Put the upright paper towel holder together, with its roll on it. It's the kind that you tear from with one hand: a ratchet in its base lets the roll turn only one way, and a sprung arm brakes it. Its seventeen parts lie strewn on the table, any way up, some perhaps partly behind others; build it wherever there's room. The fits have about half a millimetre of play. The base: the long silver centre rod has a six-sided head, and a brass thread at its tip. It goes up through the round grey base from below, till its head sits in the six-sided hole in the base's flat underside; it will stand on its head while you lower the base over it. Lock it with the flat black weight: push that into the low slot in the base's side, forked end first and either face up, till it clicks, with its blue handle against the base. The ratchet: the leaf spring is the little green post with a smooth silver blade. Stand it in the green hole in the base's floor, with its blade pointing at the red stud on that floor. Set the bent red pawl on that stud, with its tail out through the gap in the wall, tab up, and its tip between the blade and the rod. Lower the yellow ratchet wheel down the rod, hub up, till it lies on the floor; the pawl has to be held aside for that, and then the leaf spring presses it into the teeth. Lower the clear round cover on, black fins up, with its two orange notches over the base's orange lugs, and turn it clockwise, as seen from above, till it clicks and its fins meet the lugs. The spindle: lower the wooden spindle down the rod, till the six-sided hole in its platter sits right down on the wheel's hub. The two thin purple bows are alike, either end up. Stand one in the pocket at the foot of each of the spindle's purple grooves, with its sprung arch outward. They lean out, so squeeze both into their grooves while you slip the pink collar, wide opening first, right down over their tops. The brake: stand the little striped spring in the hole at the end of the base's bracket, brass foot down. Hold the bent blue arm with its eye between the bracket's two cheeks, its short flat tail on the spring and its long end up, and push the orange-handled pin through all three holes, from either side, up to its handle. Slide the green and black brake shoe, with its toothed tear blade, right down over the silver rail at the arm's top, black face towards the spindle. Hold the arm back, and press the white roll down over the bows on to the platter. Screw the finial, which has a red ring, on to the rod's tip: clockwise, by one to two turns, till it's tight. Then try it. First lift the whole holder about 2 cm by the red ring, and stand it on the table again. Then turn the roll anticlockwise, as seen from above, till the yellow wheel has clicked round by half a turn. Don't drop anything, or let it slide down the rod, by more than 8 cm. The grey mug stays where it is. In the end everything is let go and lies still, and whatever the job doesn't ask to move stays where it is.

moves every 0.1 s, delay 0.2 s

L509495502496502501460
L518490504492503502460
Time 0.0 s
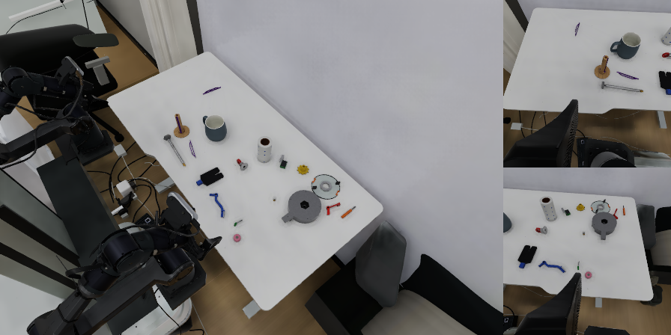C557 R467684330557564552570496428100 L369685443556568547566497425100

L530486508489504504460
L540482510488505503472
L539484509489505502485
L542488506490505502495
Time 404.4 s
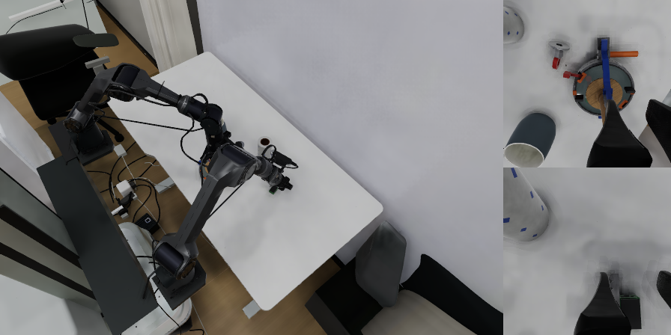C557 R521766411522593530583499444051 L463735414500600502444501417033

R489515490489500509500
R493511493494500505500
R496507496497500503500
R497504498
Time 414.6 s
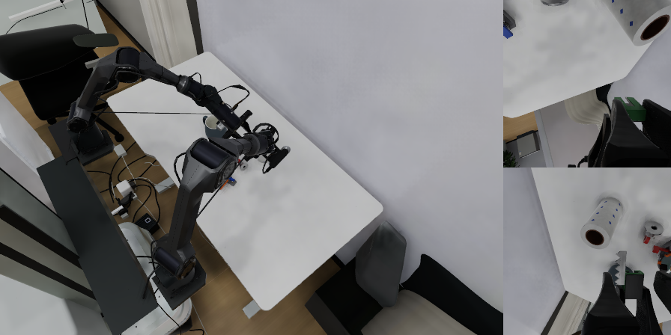C557 R501723422497581559432542440036 L495725428567567469567462564022

R489545459488501514500
R485553456487501517500 L504489498506508495490
R481557454487501518500 L509478495511517491490
R476551462489499518500 L514462492520529484490
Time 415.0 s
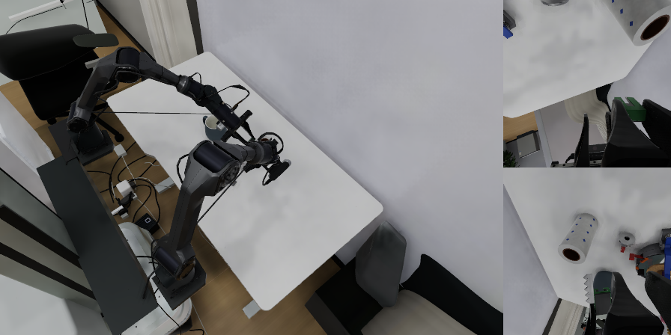C557 R499734410488586550427526437026 L495725428568567469567461563022

R472544471491497518500 L516451489526537480490
R463532495496491515500 L512448492532542478490
R456524513499487513500 L508447495535542478490
R452515530503482511500 L500450499536540480490
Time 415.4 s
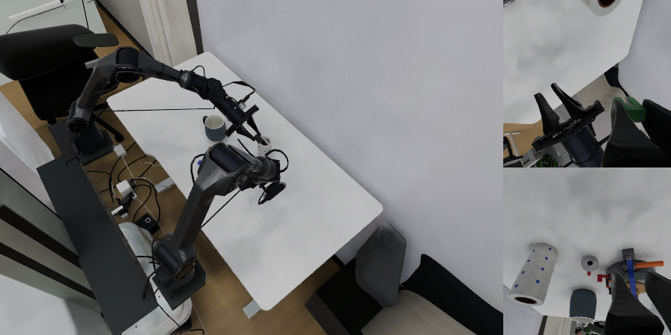C557 R491749400472587540425506434026 L502711425568562461572436525022

R448509539505480510500 L493451501536538482490
R453506535504481509500 L480450498531533486490
R459506528503484507500 L469448493527528488490
R473504515502490505500 L457450489521522492490
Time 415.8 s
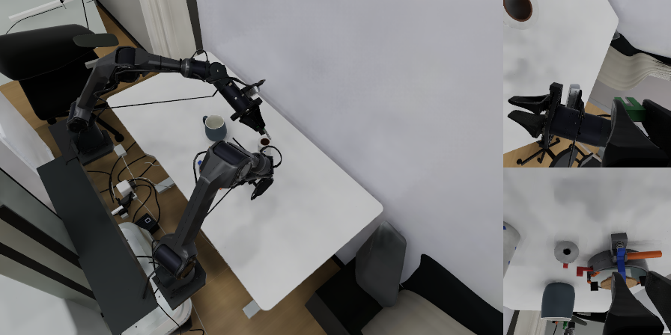C557 R477753411457583536439503421026 L501697423563564456557423470022

R486503505500495503500 L450452486517519494490
R494502499500498503500 L443459482515518497490
R497501499 L439464482514518498490
R497501499 L441474485515518498490
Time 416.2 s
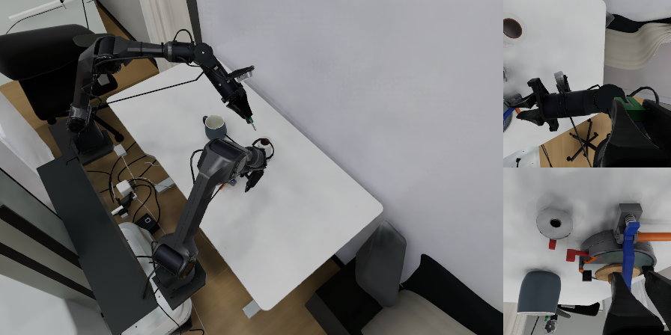C557 R470754415452581534445503416026 L488681419558568455541428444022

R497501499 L444482488516518498490
R498501499 L460506492519519500490
L474527495521520503490
L489550499524523505490
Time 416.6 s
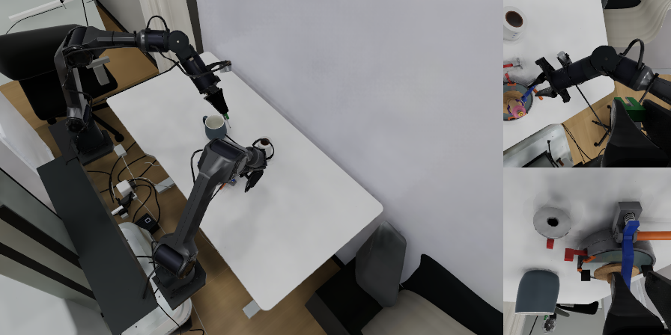C557 R469754415450580533446501416026 L471673414552574456526438426022

L497564501525525506490
L501574503526527508490
L502574503526528507490
L501570504526530506490
